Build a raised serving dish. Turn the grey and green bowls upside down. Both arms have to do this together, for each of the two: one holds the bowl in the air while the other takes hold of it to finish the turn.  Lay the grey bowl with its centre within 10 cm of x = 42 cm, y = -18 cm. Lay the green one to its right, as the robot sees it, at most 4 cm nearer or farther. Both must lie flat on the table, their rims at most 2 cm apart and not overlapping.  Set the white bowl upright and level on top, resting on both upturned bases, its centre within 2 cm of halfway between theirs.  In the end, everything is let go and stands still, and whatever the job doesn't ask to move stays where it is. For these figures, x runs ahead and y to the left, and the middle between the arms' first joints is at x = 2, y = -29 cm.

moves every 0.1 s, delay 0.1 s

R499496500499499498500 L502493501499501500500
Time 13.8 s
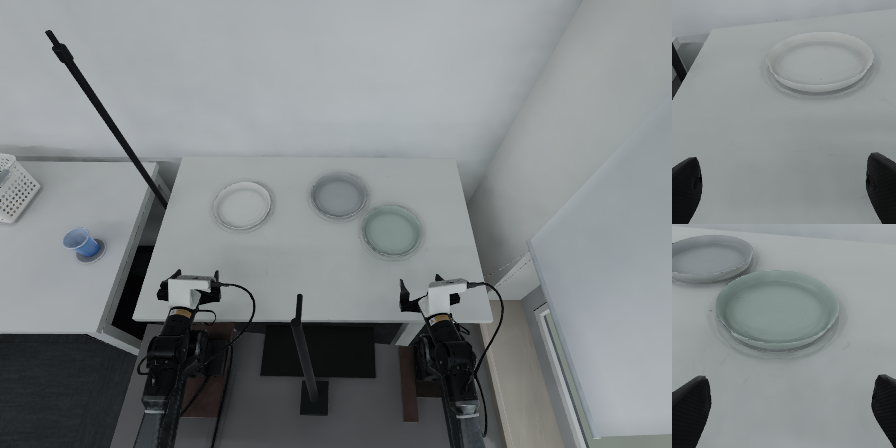C558 R559713342488540591599498514088 L414712346496540592600509501088

R498492501499498497500 L505485501499502499500
R496481504497494492490 L511465506497505498491
R494468507497492489490 L517443511498508497491
R493459512500491488487 L519437516499509497488
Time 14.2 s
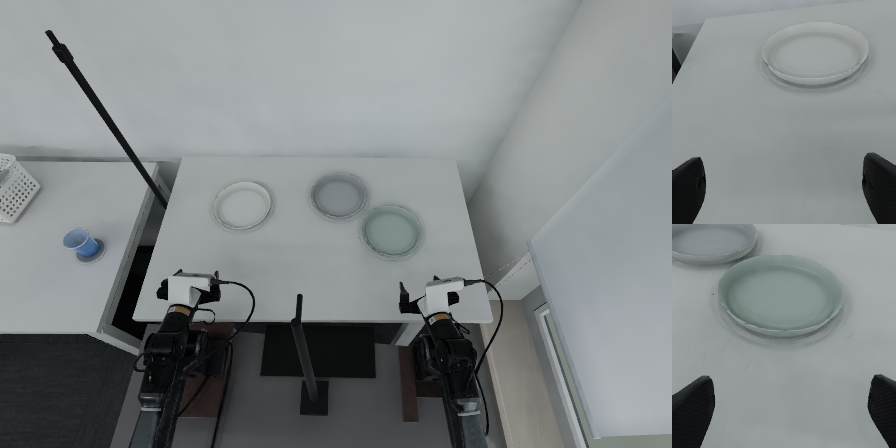C558 R558713341486548587598492520079 L416706346500546589600508496080

R494458515502491487491 L519442517499508496492
R494461516501492488495 L518449517499506497500
R496469513502494492500 L513463513500504497500
R495470515502494492491 L514464515500505498492
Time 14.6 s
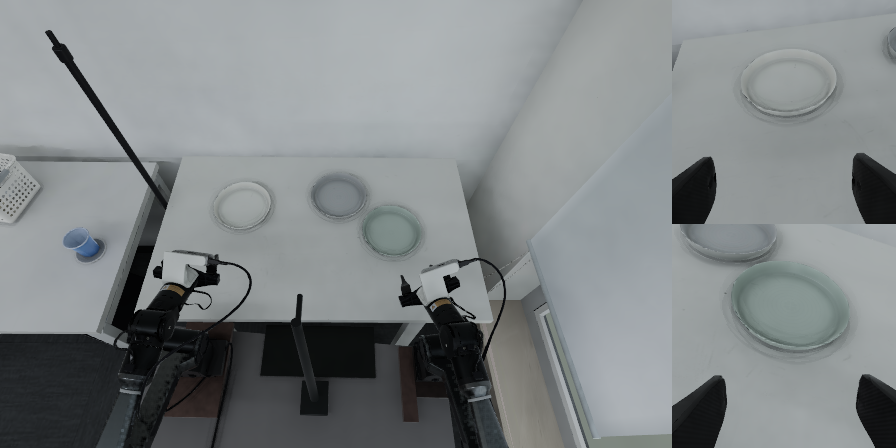C558 R556704344484553583593481530071 L421691350507549587599504489073

R494470517502493491491 L517461517499506498492
R493466519502492490500 L520454520499507498500
R495470516503494493500 L516463515501505498500
R493470518503493492491 L517465517500504497493
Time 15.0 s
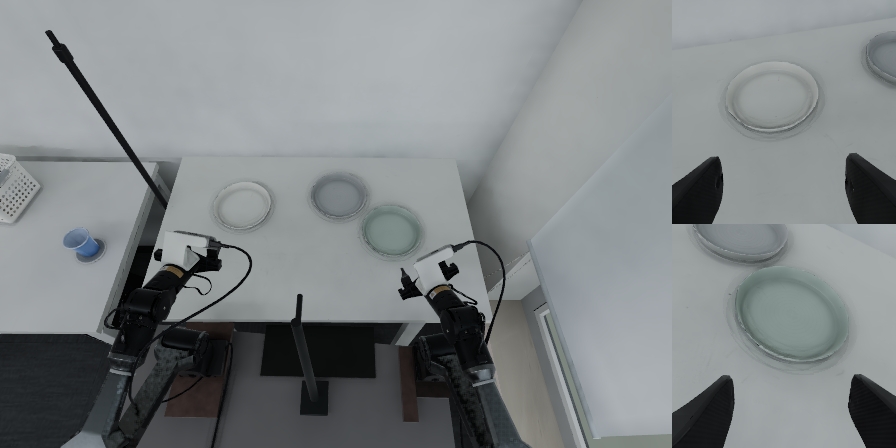C558 R554699347483558580588474538062 L426682354514553584598502482065

R491470522502491490491 L518464520499505497493
R491469523502491490500 L519462521500505498500
R488468529502489488491 L517467518501505498500
R486467534501487487491 L515472515501504498500
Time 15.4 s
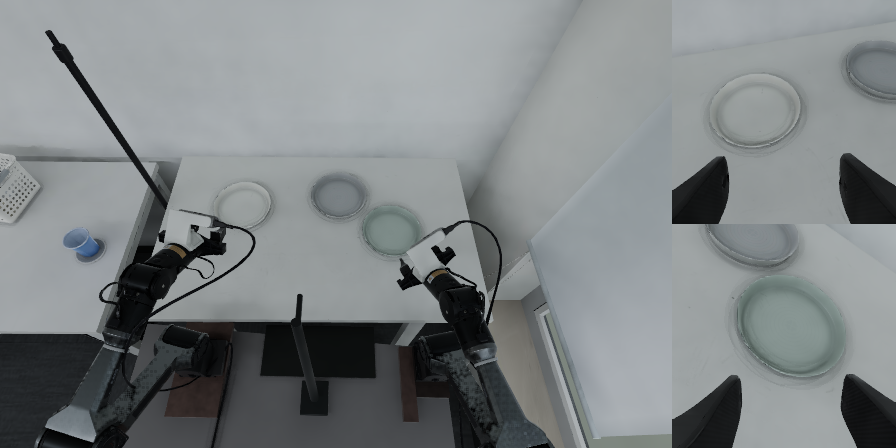C558 R552694352482562576582467547052 L431675359518556581598500478059

R484468537501486486488 L510479510502502498500
R484470534501487487491 L507484505503502498500
R486475527502490490495 L504487503504501498500
R489478523502491492493 L502487503504500499500
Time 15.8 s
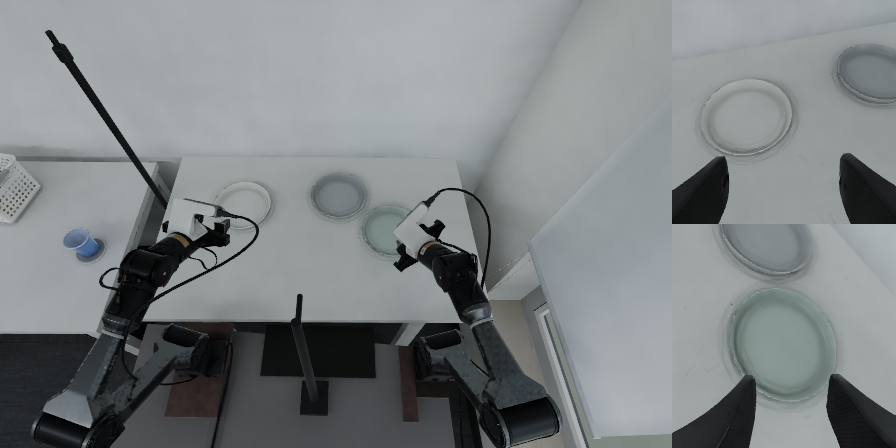C558 R547689362481569570568458560038 L433672361520558579597499476059

R491480520503493493493 L502487503504500499500
R492481518504493494500 L502487503504500499500
R492481516504495496500 L502486503505501499500
R495482513504496497500 L502486503505501499500
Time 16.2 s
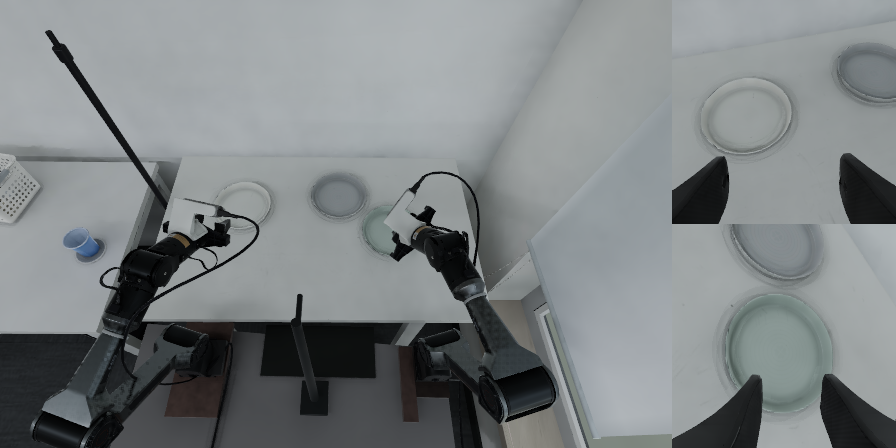C558 R544688367481574565559456568031 L433672361520558579597499477059

R495481511505497498500 L502486503505501499500
R495482511505496498500 L502486503504500498500
R495482510505497499500 L502486503504500498500
R497483508505498499500 L502486503505500498500
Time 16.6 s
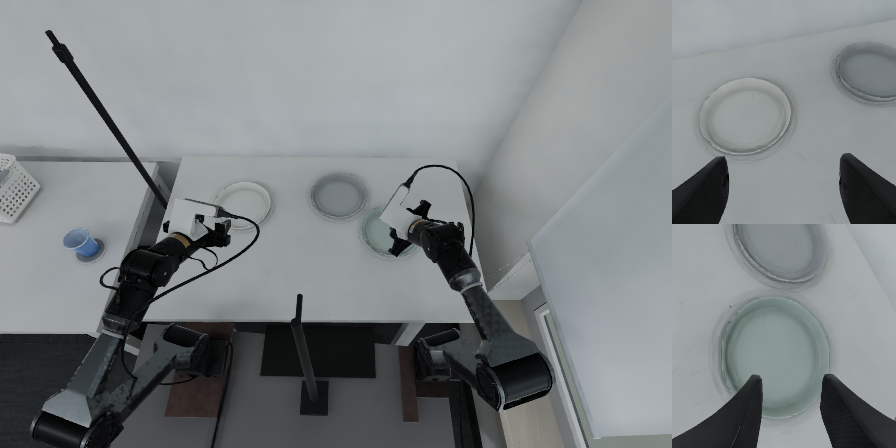C558 R543688370482575563554454571031 L433672361520559579597499476059

R498483506505499501500 L501487503505500499500
R498484507506499501500 L501487503505500499500
R497484509506500502500 L502487503505500498500
R498483508506500502500 L502487503504500498500
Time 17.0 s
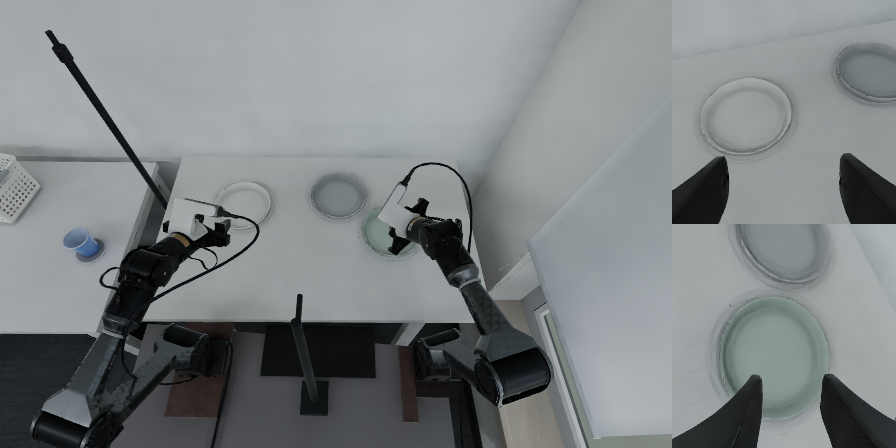C558 R543688370482576562552454572031 L433672361520558579597499476059

R498482508507500502500 L502487503505500498500
R498480507507500502500 L502487503505500499500
R498480507507500502500 L502487503505500499500
R498480507507500502500 L502487503505501499500
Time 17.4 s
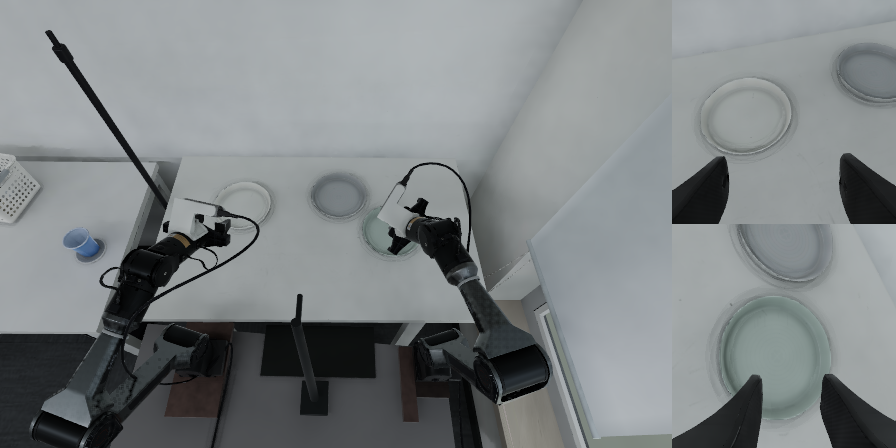C558 R543689371482577562552454572031 L433672361519558579597499477059

R498480506507500502500 L502487503504501498500
R498480506507500503500 L502487503505501499500
R498480506507500503500 L502487503505500499500
R499480506507500502500 L502487503505500498500
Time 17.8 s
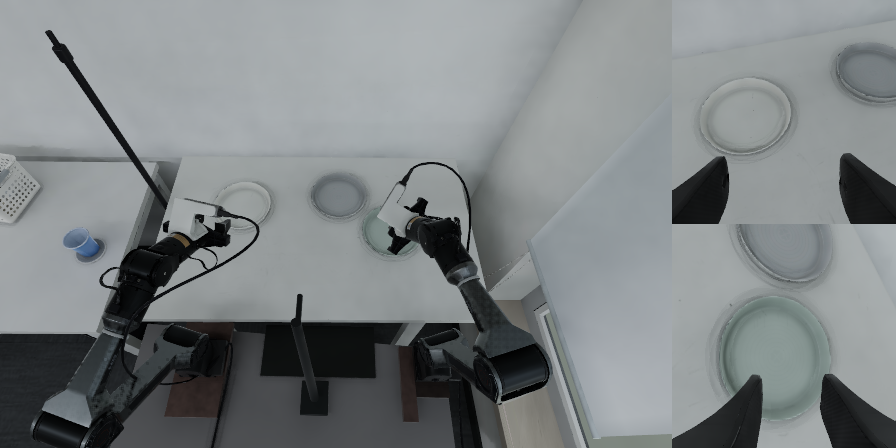C558 R542689371482577562552454572031 L433672361520559579597499476059

R499480506507501502500 L502487503504500498500
R499480506507501502500 L501487503505500499500
R499480506507501503500 L501487503505500499500
R499480506507501503500 L501487503504500498500
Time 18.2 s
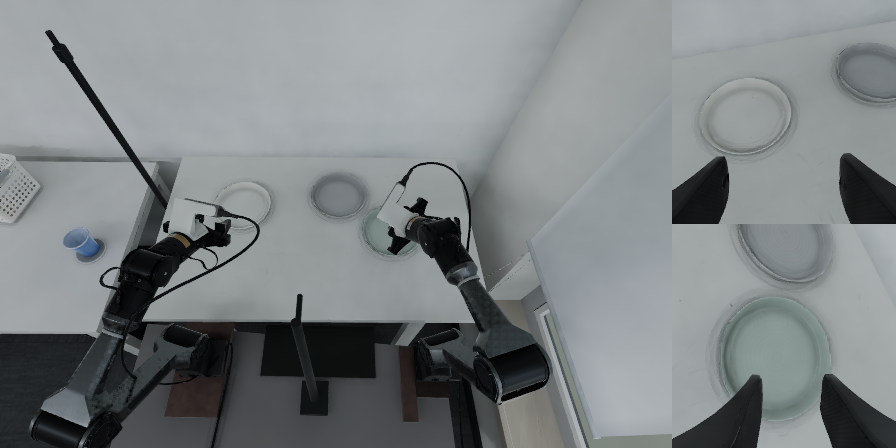C558 R542689371482577562552454572031 L433672361520558579597499477059

R500500500500500500500 L500500500500500500500
hold
R500497500
R499491501503500501500 L501494502
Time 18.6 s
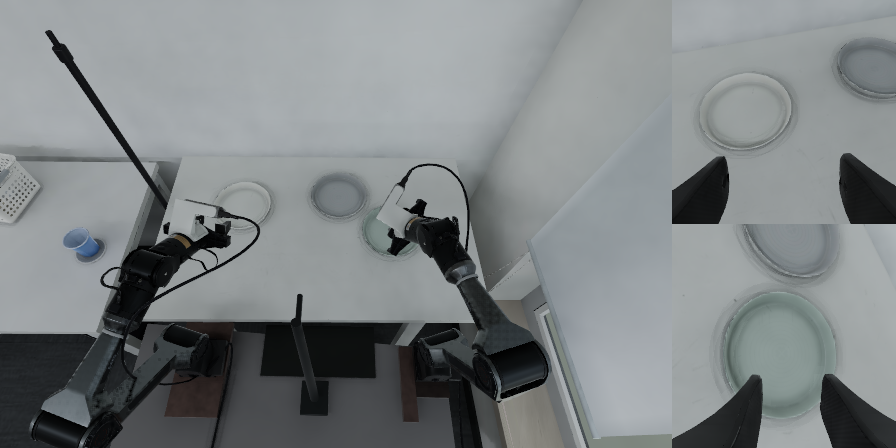C558 R543691371482578560552456573031 L433674361519560578597499477059

R499488502504500502500 L501493503
R499488502504500502500 L501493502
R499488502504500501500 L501493502
R500488502504500501500 L501493502
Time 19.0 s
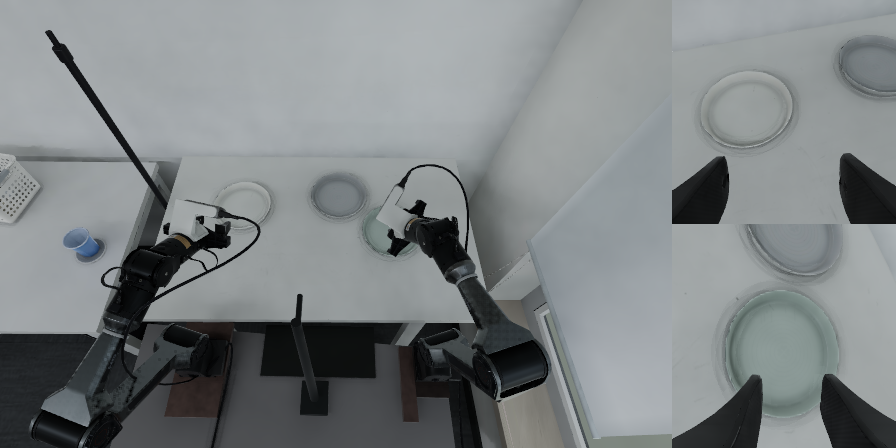C558 R542692370482579559551456574031 L433674361519560577597499477059

R500489502504500501500 L501493502
R499488502504500502500 L501492502
R500488502504501502500 L501493502
R500488502504501501500 L501493502
R500488502504500501500 L501493502
R499488502504500502500 L501493502
R500488502504500502500 L501493502
R500488502504501501500 L501493502
R500488503504501502500 L501493502
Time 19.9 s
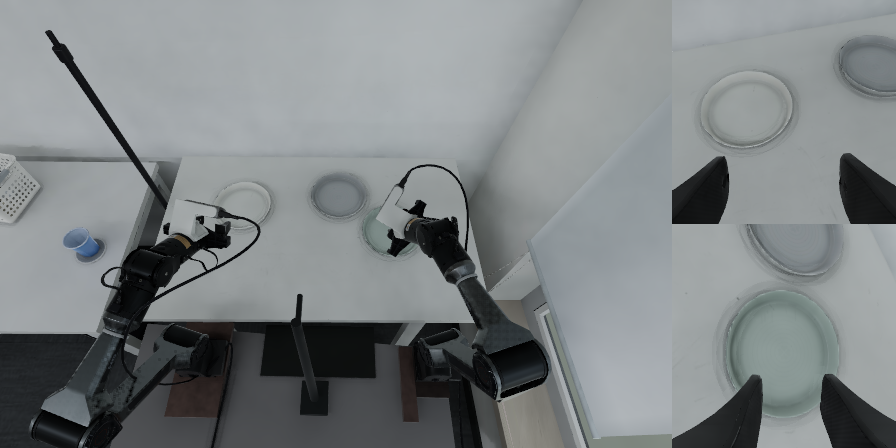C558 R542692370482579559551456574031 L433674361519560577597499477059

R500488503504501502500 L501493502
R500488502504500501500 L501493502
R500488503504500501500 L501493502
R500488503504500501500 L501493502
R500488502504501502500 L501493502
R500487502504501502500 L501493502
R500487502504501501500 L501493502
R500487502504500501500 L501493502
R500487502504500502500 L501493502
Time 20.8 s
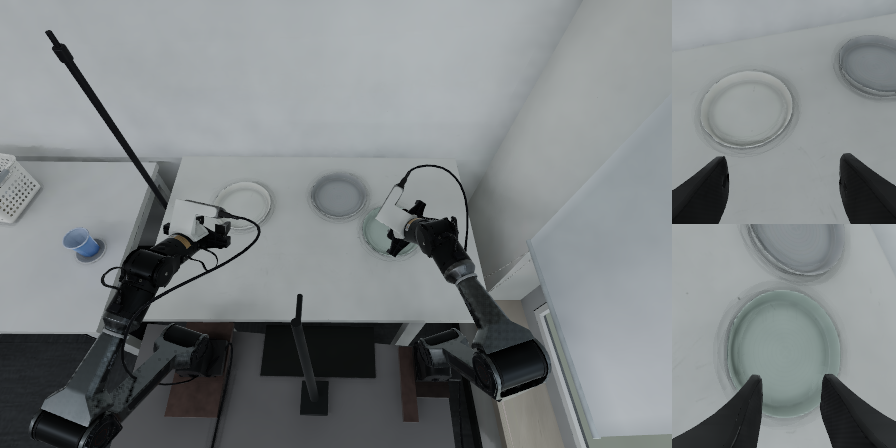C558 R542692370482579559551457574031 L433674361519560577597499477059

R500487503505500502500 L501493502
R500487503505501501500 L501493502
R500487503505501502500 L501493502
R500486503505501502500 L501493502
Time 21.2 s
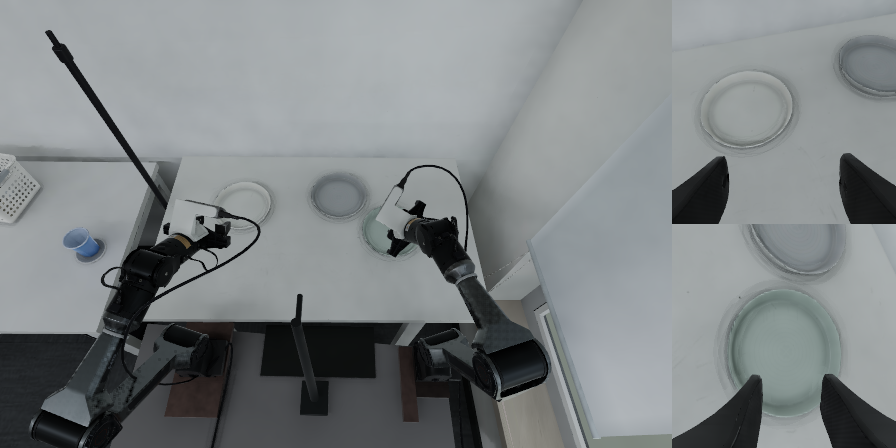C558 R542692370482579558551457574031 L433674361519560577597499477059

R500486503505500502500 L501493502
R500486503505500502500 L501493502
R500486504505500502500 L501493502
R500486503505501502500 L501493502
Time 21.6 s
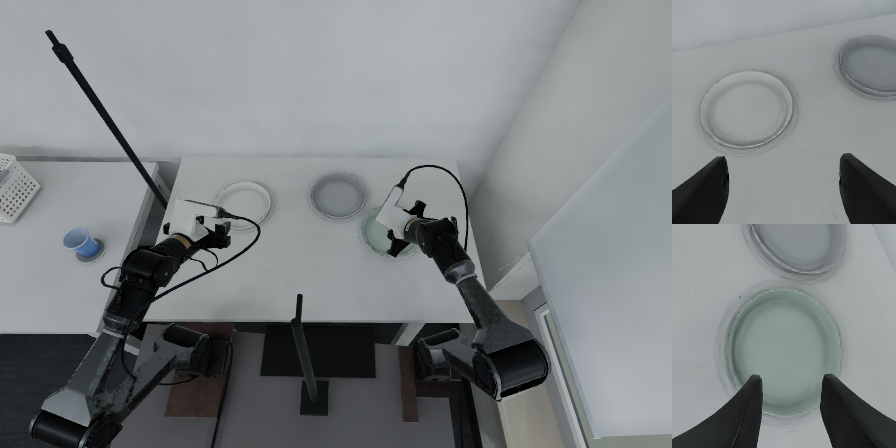C558 R542692370482579558551457574031 L433674361519560577597499477059

R500486503505501502500 L501493502
R500486503505501502500 L501493502
R500486503505501502500 L501493502
R500486503505501502500 L501493502
R500486503505501502500 L501493502
R500486503505501502500 L501493502
R500486503505501502500 L501493502
R500487503504501502500 L501494502
R500488503504500501500 L501494502
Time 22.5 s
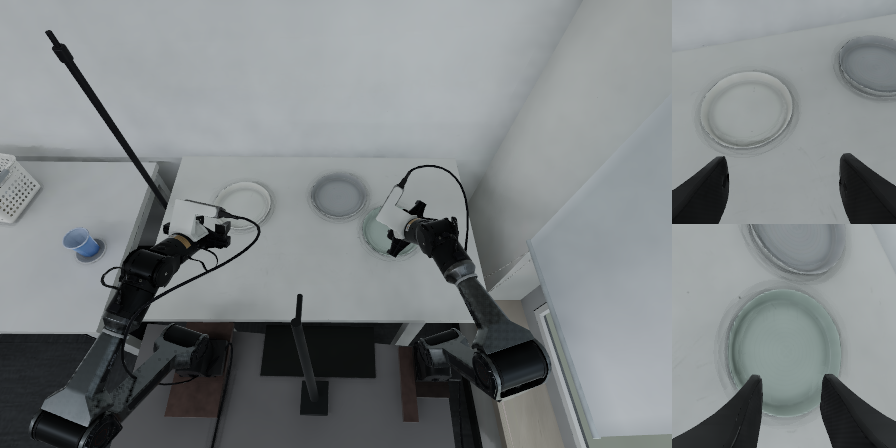C558 R542692370482579559551457574031 L433674361519560578597499477059

R500490503504500501500 L501494502
R500491503503500501500 L501494502
R500492502503500501500 L501494502
R500492502 L501494502
R500492502 L501494502
R500493502 L501494502
R500493502 L501494502
R500493502 L501494502
R500493502 L501494502
R500493502 L501494502
R500494502 L501494502
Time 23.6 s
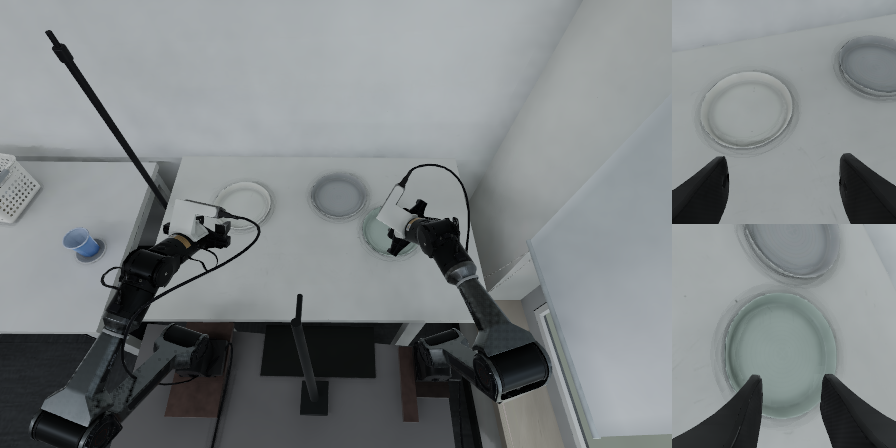C558 R542690370482578560552455573031 L433674361519560578597499477059

R500495502 L501494502
R500497502 L501494502
R500498501 L501494502
R499498501 L501494502
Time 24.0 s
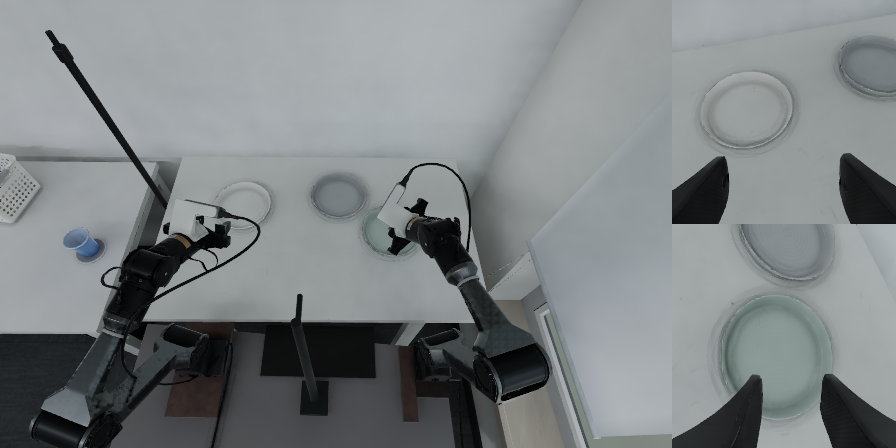C558 R543690371482577561552455572031 L433674361519560578597499477059

R499498501 L501494502
R497500504500498499500 L501494502
R495502508500497497500 L501494502
R488507517500492493500 L501494502
R482514524499488489500 L501494502
R477519529499484486500 L501494502
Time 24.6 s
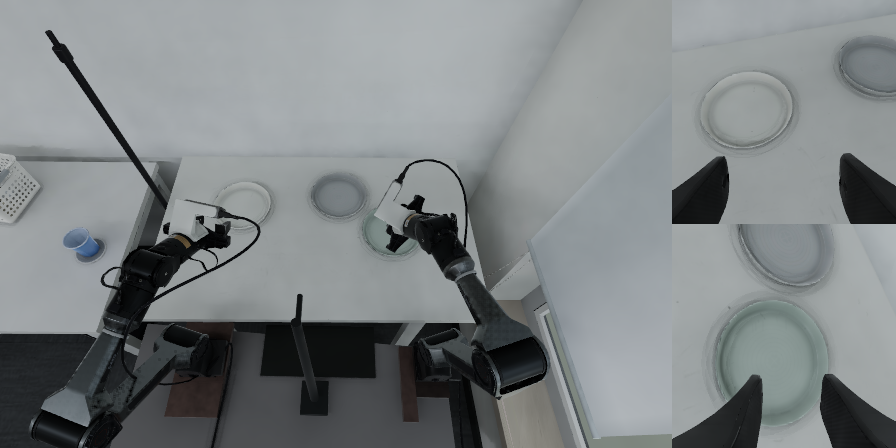C558 R540691375482578560545452575031 L433674361519560578597499477059

R474522530500483485500 L501494502
R481516521500487489500 L501494502
R481516520501487489500 L501494502
R478518521501486488500 L501494502
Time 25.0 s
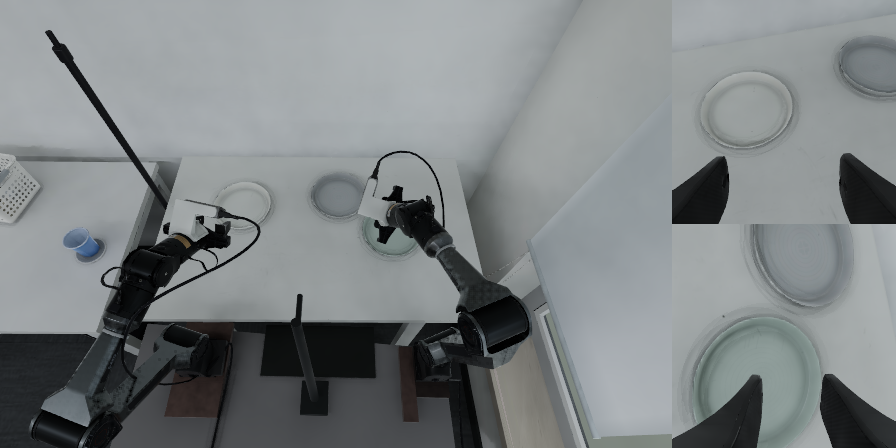C558 R533697383483581556527449582031 L433674361519560578597499477059

R481515517501488490500 L501494502
R480517516501487489500 L501494502
R478519517501486489500 L501494502
R481516514501488490500 L501494502
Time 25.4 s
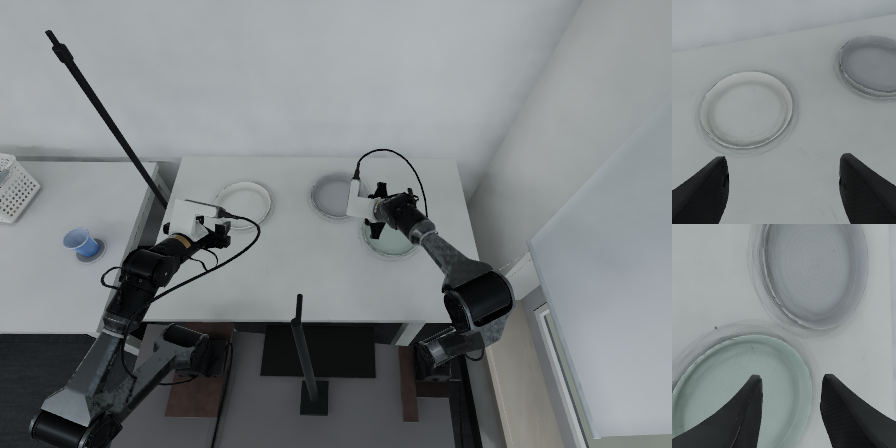C558 R527703389484582554511447584031 L433674361519560578597499477059

R481515512501487490500 L501494502
R482513511501487491500 L501494502
R483512511502488491500 L501494502
R489506506502491493500 L501494502
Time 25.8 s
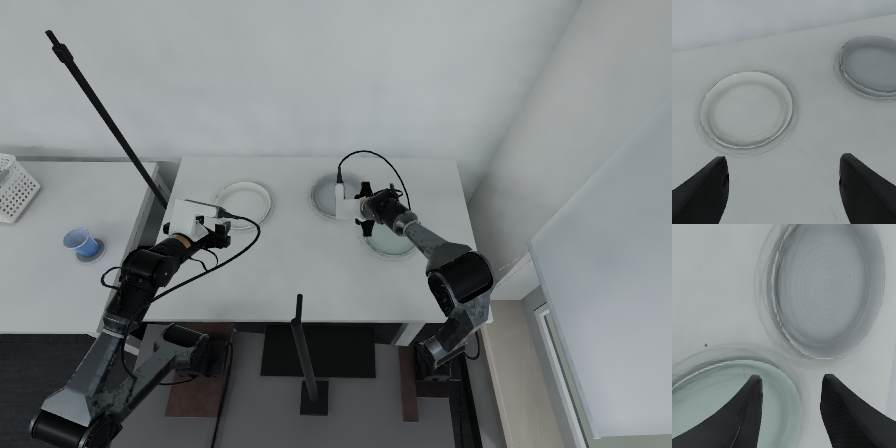C558 R520711395485584551493447585031 L433674361519560578597499477059

R491503504502493494500 L501494502
R491502503502493495500 L501494502
R491502503502493495500 L501494502
R492501502502493495500 L501494502
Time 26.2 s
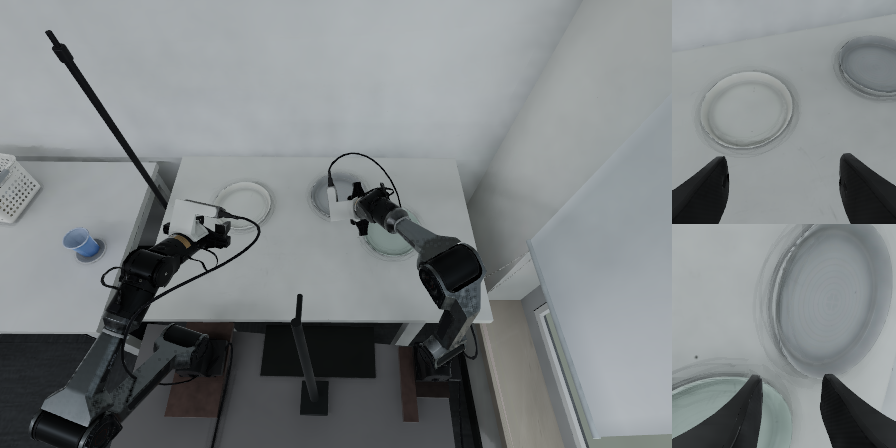C558 R517713396486585551486447584031 L433674361519560578597499477059

R493499502502494496500 L501495502
R494499501502495496500 L501495501
R496497500502496497500 L501495501
R498495499502497498500 L501495501
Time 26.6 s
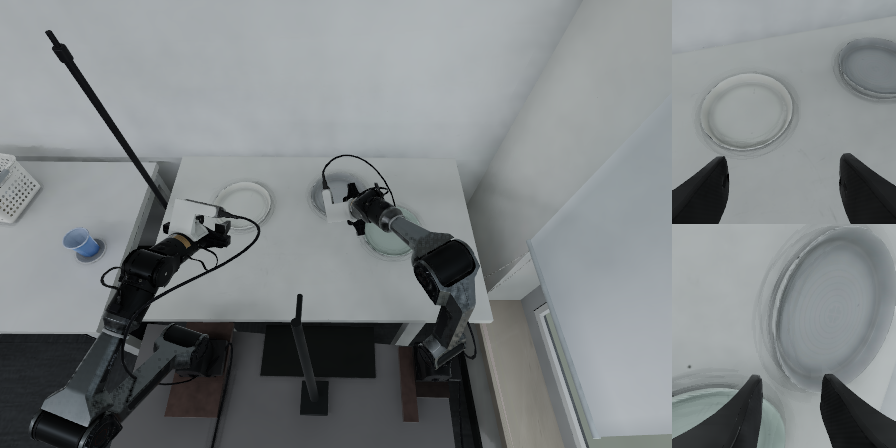C558 R515716398486585551480447583031 L433673361519560578597499477059

R499496498501498499500 L501496501
R498498498500499499500 L501496501
R499499498 L501497501
R499497497 L501497501
